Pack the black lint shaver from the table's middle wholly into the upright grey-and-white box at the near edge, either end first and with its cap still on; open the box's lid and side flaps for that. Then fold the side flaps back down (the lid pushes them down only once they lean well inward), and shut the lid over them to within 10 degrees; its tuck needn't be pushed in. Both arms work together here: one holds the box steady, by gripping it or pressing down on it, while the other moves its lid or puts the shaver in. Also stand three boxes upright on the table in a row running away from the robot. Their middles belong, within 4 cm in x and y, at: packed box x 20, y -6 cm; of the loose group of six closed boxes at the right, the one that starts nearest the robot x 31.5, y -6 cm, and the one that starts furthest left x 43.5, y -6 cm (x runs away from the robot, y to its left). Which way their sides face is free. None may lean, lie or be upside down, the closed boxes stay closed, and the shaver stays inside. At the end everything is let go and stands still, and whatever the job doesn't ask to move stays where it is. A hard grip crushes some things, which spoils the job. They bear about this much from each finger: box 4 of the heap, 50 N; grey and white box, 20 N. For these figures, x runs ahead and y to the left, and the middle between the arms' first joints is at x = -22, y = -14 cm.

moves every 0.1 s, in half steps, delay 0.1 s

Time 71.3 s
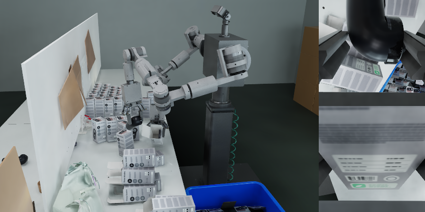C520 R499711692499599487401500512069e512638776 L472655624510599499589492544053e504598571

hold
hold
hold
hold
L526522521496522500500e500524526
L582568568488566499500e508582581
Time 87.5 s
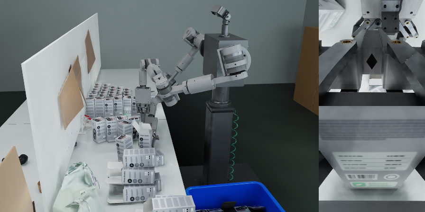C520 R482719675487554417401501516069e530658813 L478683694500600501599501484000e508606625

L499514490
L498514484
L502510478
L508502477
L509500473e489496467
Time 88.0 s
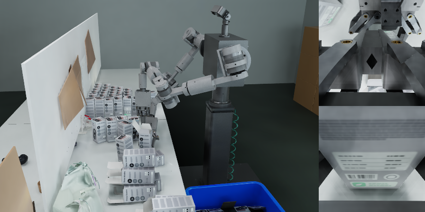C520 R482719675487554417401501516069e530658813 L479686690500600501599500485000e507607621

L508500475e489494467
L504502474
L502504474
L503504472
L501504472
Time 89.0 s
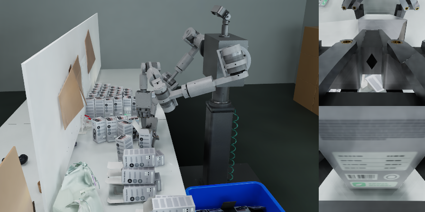C520 R482719675487554417401501516069e530658813 L480684680499600500599501484000e504607610

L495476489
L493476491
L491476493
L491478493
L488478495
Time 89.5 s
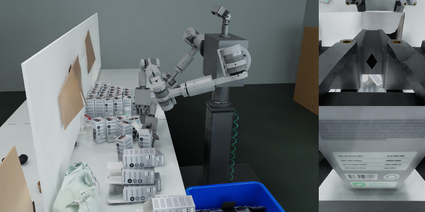C520 R482719675487554417401501516069e530658813 L478678677499600500599501485000e503604609

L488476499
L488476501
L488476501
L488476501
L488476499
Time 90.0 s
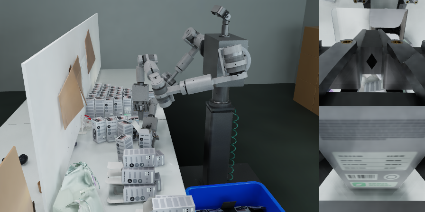C520 R482719675487554417401501516069e530658813 L475672677499600500599501485000e502601609

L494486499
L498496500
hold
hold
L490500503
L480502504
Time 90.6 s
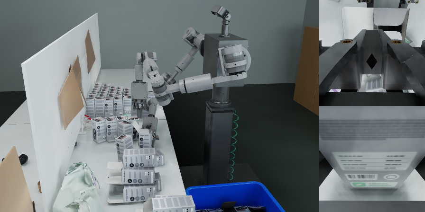C520 R482719675487554417401501516069e530658813 L473670677499600500599501485000e501598609

L476502504
L476502504500502500500
L476502504
L475502506
L477502506
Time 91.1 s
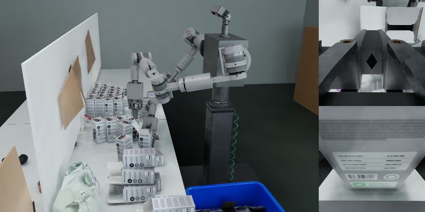C520 R482719675487554417401501516069e530658813 L467670677499600500599501484000e501596612

L478502504
L476502504
L475502506
L475502506
L475504506
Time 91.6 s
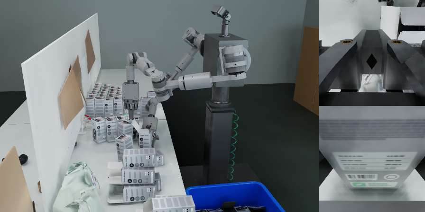C520 R482719675487554417401501516069e530658813 L461671678499600500599501484000e501594616

L480508504
L482512502
L492520499
L502526498
L504520498
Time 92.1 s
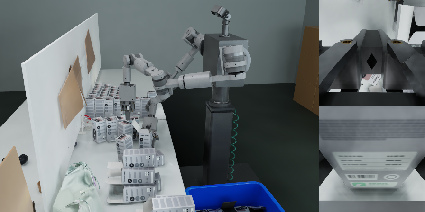C520 R482719675487554417401501516069e530658813 L457674679499600500599501484000e502594619

L502516496
L503520494
L507524495
L508524497
L516514498
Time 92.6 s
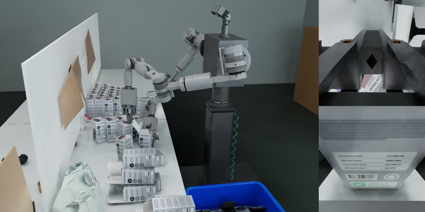C520 R482719675487554417401501516069e530658813 L459679679500600501599500484000e502597618

L524504496
L525500494e496500478
L523498494e496498480
L523494494
L523490494
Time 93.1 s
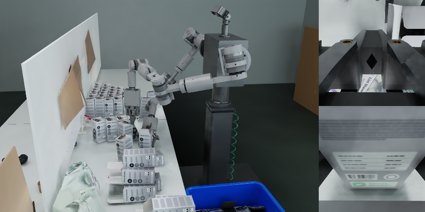C520 R482719675487554417401501516069e530658813 L464680678499600500599501484000e502599613

L523492494
L523496494
L523498494
L524498496
L524498496
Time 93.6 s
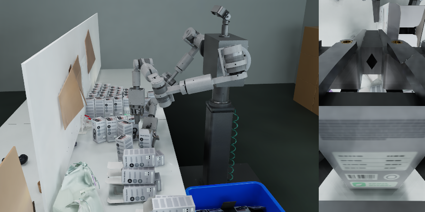C520 R482719675487554417401501516069e530658813 L471679677500600500599500484000e502601609

L525500494
L523504494
L522506496
L523510494
L523512494
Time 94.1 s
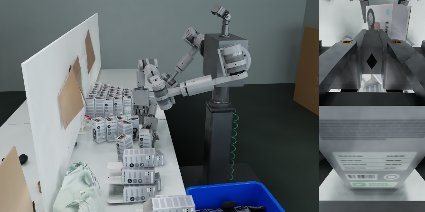C520 R482719675487554417401501516069e530658813 L477679676500600500599500484000e502603606

L521514494
L520516496
L518518498
L516520500
L514522499
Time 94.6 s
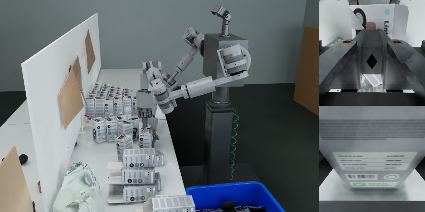C520 R482719675487554417401501516069e530658813 L482683675500600501599500484000e504607604

L512522497
L510524497
L508524499
L508524499
L506524499
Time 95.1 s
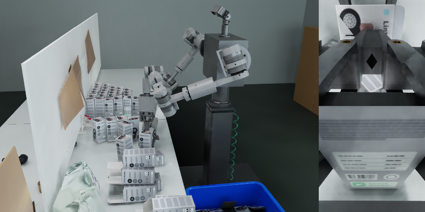C520 R482719675487554417401501516069e530658813 L485689675500600501599500484000e505611603

L504514498
L500504500
L500490500
L500478500
L498484500
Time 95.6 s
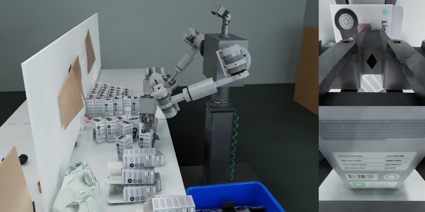C520 R482719675487554417401500516069e530658813 L485690674499600500599501484000e506612603

L500484498
L502480496
L505480492
L507482491
L507482489
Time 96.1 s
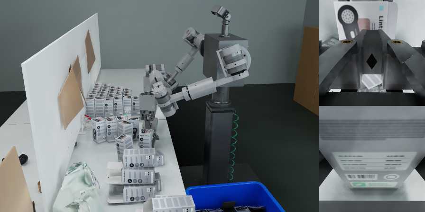C520 R482719675487554417401500516069e530658813 L486685673499600500599501484000e505610602

L509484487
L511486487
L509486487
L509484487
L509484487
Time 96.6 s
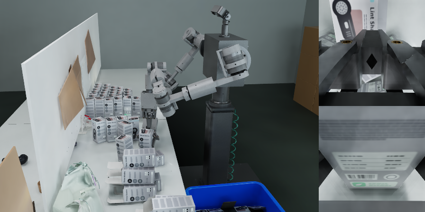C520 R482719675487554417401500516069e530658813 L488681670499600500599501484000e504609599

L511484487
L511486487
L505492492
hold
hold
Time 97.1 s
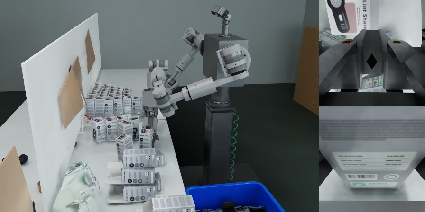C520 R482719675487554417401500516069e530658813 L491678667499600500599501484000e504608596

hold
R502498500 L501494490500500500514
R504498500 L502488480500500500510
R502500498500500500514 L502486478500500500518
R500500498500500500506 L502484478500498500509
R500500500500500500505 L502484478500498500516
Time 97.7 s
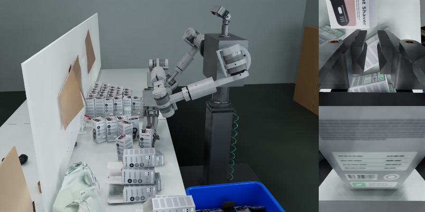C520 R482719675487554417401500516071e530658813 L491676664499600500599501484014e504608593

L502486478500500500512
R501496510 L502486478500500500517
R502494520 L500486478500500500511
R502498516 L499490486500500500507
R503500514 L501492488500500500511
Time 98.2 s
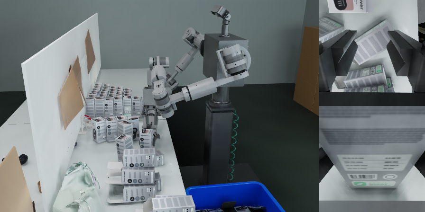C520 R482717676487554417401500516073e530658815 L492672658499600500599501484036e504606588

R502498516 L501490486500500500511
R502496516 L501490486500500500508
R503496514 L501492488500500500512
R503498514 L501492488500500500510
R503498514 L499492488500500500508
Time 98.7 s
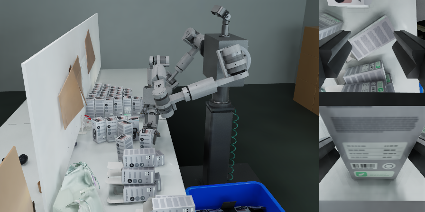C520 R483717680487554417401500516073e531659819 L492670655499600500599501484051e504606585

R501498512 L499492490
R501498510 L501494490500500500511
R503498510 L501494490500500500511
R503500508 L501494492500500500508
R501500508 L501496494
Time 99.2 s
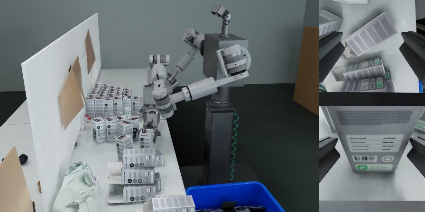C520 R484716683487554417401500516073e531659822 L492668652500600500599501484064e504605583

R501498508 L501496494
R501498506 L501496494
R502500504 L500496496
R500500504 L500496496500500500510
R499500506 L500498496500500500510
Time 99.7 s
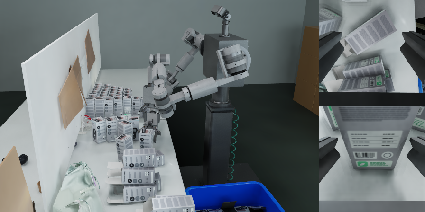C520 R484716684487554417401500516073e532659823 L492667651500600500599501484066e504604582

R501498506 L500498496500498500508
R502500504 L500496496
R500500504 L500496496
R500498504 L500498496
R501500506 L498498496
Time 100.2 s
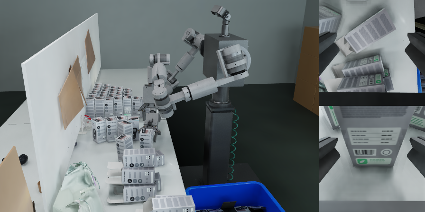C520 R484716685487554417401500516073e532659824 L493666650500600500599501484073e504604581

R501500506 L498498496
R502498504 L500496496
R502498504 L500496496
R502500504 L500498496e504508500
Le504510502
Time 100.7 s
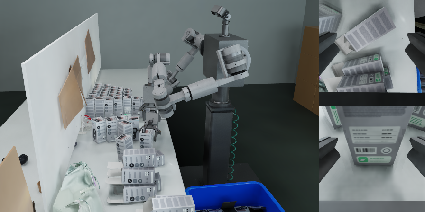C520 R484715687487554417401500516073e532658826 L492666649500600500599500485073e504604580

hold
hold
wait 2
R500484500500498502500e496498504
R500446502501494506500e485492511
R491408511507494513500e472484519
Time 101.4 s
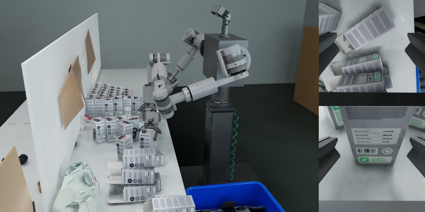C520 R485712687488554417401500515073e531658827 L493666648500600500599500485073e504605580

R473386528510498519500e463478525
R454386544514506525500e463476527
R445402549512512523500e470478523
R458436536508510517500e480486516
R480474516503504508500e491494507
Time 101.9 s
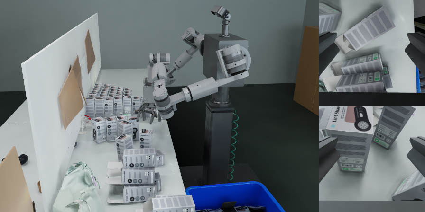C520 R476686695475558422403483518073e524653832 L493666648500600500599500485073e504605580

R496496504
hold
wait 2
R491500493500502500500e497500490
R460500474500510498500e490502459
R429500449502518496500e480502418
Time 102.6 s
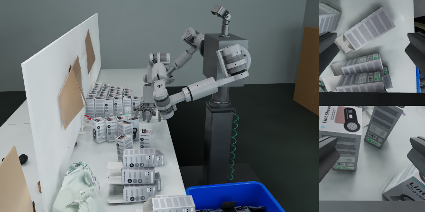C520 R473685695472559424404481520073e522652829 L493666648500600500599500485073e504605580

R409496423505524494500e473496381
R407494405505528492500e474486355
R420492392507530493500e481474337
R445494386509528491500e490460330
R473494387513526489500e500446331
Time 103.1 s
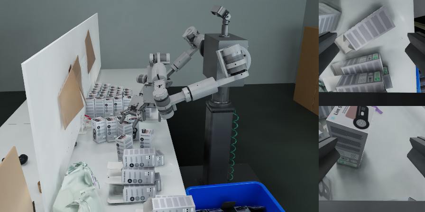C520 R450685674459565436411485543073e517649797 L493666648500600500599500485073e504605580

R500494396515522491500e513438343
R523492408515518495500e523438364
R533494427514514497500e529444390
R533492449512508499500e526454418
R523494470508504499500e517472453
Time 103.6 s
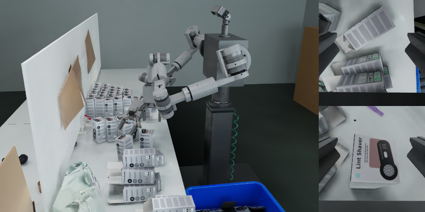C520 R452685652453575453419484556073e521635763 L493666648500600500599500485073e504605580

R511498487e508488481
hold
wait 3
R496504504
R493510507
R493510507498500502500
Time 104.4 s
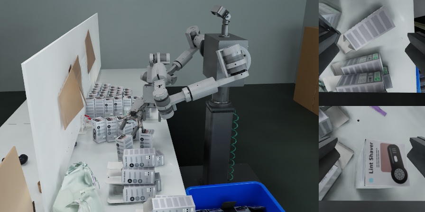C520 R454684649452576456420483557073e523632757 L493666648500600500599500485073e504605580

R493508505
R495508506
R496508504
R496508504e487500511
R496506504e487500511
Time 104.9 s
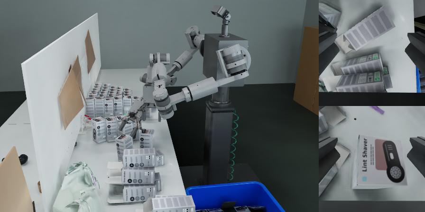C520 R452687651452575455420483557073e523634759 L493666648500600500599500485073e504605580

R493504505
R496504504
R498504502
R498504502498500502500
R498504502
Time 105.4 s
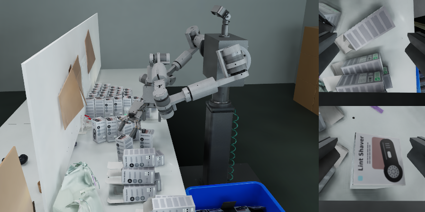C520 R451688652451575455420483558073e521634761 L493666648500600500599500485073e504605580

R498506504
R498504502
R498502502
R498502502e489498507
R498502502e487498509
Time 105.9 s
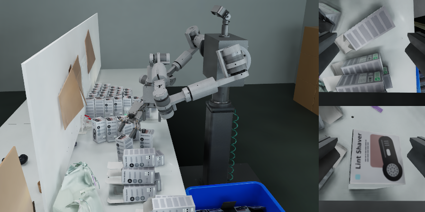C520 R451689652451575455420483558073e521635762 L493666648500600500599500485073e504605580

R496504504
R498504502
R498504502
R498504502
hold
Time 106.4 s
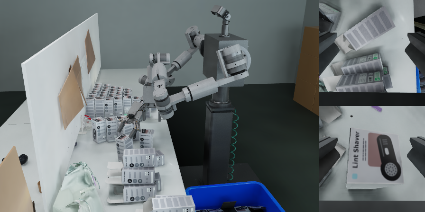C520 R450690653451574455420483558073e520635763 L493666648500600500599500485073e504605580

hold
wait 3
R498504502500498502500
R498508502
R498510504
R500510502
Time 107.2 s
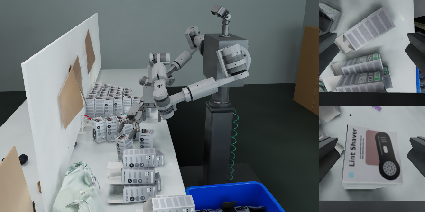C520 R449691653451574454420482557073e520636764 L493666648500600500599500485073e504605580

R498510504
R496510504
R494510503
R496512504
R496512504
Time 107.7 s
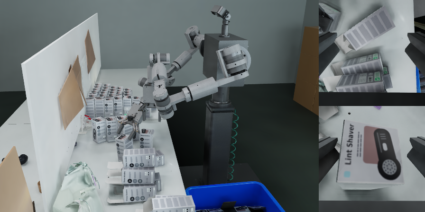C520 R449693654451574454420482557073e520636764 L493666648500600500599500485073e504605580

R496510504
R496506502
R500506500495500489500
R502508498490500483500
R498506500493502489500
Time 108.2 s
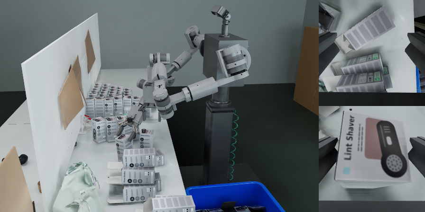C520 R449696654454575452419487557073e519636765 L493666648500600500599500485073e504605580

R498504500493502489500
R500506498493502485500
R500504498493502485500
R500504498497500494500
R500504500
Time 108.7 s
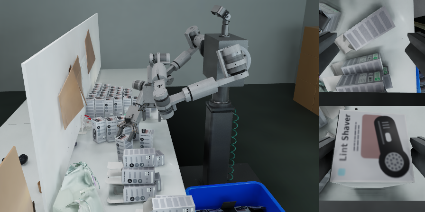C520 R449698654462577448419500559073e517636766 L493666648500600500599500485073e504605580

R500506500
R500504500
R502504500
R500504500
R500504500
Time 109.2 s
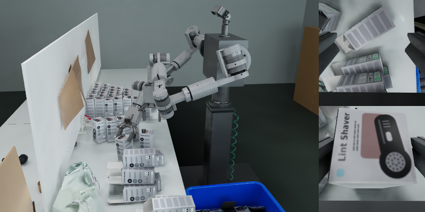C520 R448699654462577448419500559073e517636766 L493666648500600500599500485073e504605580

R500504500
R500504498
R502506498
R502504500
R500504500e493498505
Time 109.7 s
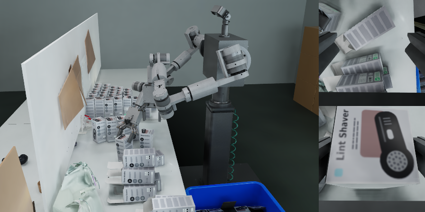C520 R448700654462577448419500559073e517636766 L493666648500600500599500485073e504605580

hold
hold
hold
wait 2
R500500500500500500495
R500500500500500500495
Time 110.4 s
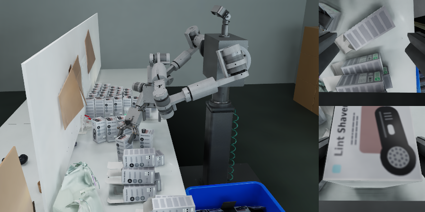C520 R449701654462577448419500558073e517636767 L493666648500600500599500485073e504605580

R500500500500500500495
R500500500500500500491
R500500500500500500495
R500500500500500500491
R500500500500500500491
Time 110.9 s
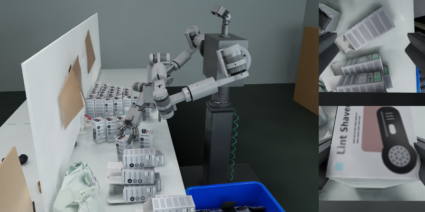C520 R449700653463577448419500558064e517636767 L493666648500600500599500485073e504605580

R500500500500500500495
R500500500500500500495
R500500500500500500495
R500500500500500500506
hold
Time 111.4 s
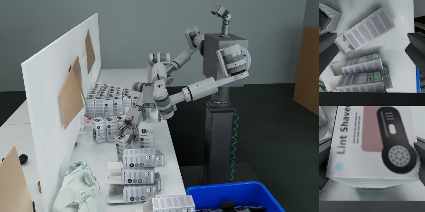C520 R449700653463577448419500559064e517635767 L493666648500600500599500485073e504605580

hold
R498496502500502498500e500498498
R489484505500512496500e497492492
R481470510499524494500e495484485
R473454513499532494500e494478479
R468444517497536494500e495474473
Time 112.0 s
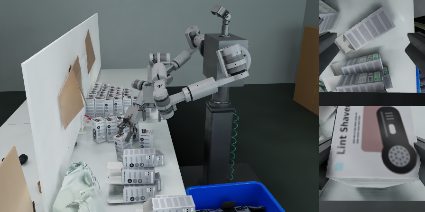C520 R446697657459579454428503569064e516634765 L493666648500600500599500485073e504605580

R466440519496538496500e496472474
R468444521496538496500e496472476
R476452518496530498500e496478480
R485468511496518500500e499488490
R494486503498508500500e500496496
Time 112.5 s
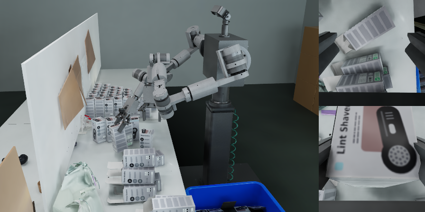C520 R438684662449579465453508588064e515628759 L493666648500600500599500485073e504605580

hold
hold
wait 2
R507512507502504500500e506506499
R528542525508512501500e526522498
R550566543512522505500e547538496
